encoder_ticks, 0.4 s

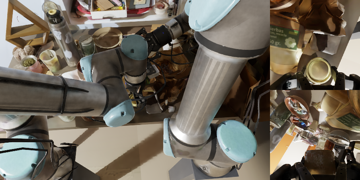R joints 78 -79 114 -70 -37 -177, 392 -33 189, -32 88 -34, -79 -45 -41, 66. L joints 16 -91 132 -131 -90 -185, 239 -32 76, 0 0 -100, -93 -36 0, 64. Camera -123 -10 724, 53 -3 -85, -8 -100 -1
2939,1154,3349,1249,1629,29,66,2232,1013,3549,556,1029,-54,64

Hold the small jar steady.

2922,1154,3337,1272,1612,-108,26,2230,1115,3602,407,1026,-45,24
